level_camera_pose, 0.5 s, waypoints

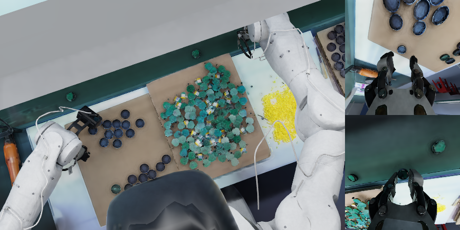R 252 1291 471, -4 96 27, 99 0 16, 28. L -291 1264 86, -1 100 0, 81 0 -59, 40. Camera 1296, 0 99 15, 100 0 0
R563823368496596527599500516028 L427816271499600500581500441040

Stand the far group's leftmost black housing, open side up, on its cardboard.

R563823368496596527599500516021 L427816271500600500581500442042
